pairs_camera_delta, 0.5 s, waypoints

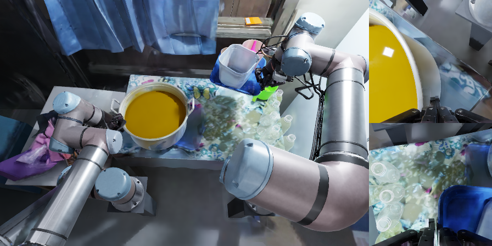R 332 -155 853, -13 45 89, -94 -35 4, 5. L -294 29 914, 30 31 90, -76 65 4, 0. Camera 969, -2 -50 -87

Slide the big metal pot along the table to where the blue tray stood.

R: position x=+0 y=+0 z=+0 rotation rx=-0.2 ry=+0.3 rz=+0.8 grip=-5 | L: position x=+34 y=-26 z=+3 rotation rx=+1.3 ry=+0.8 rz=+0.4 grip=+1
